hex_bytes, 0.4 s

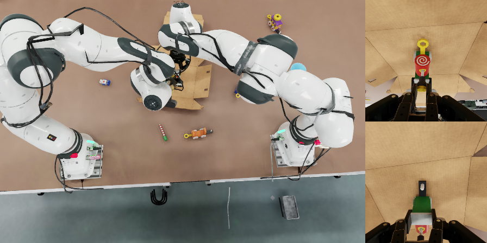R -48 1078 623, -8 94 -33, 97 0 -24, 38. L -64 1040 572, 16 70 69, -97 -2 25, 19. Camera 1139, -1 95 31, 100 1 0

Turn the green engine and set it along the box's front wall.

800800800800800800FFF8217FE81D800800800FFF
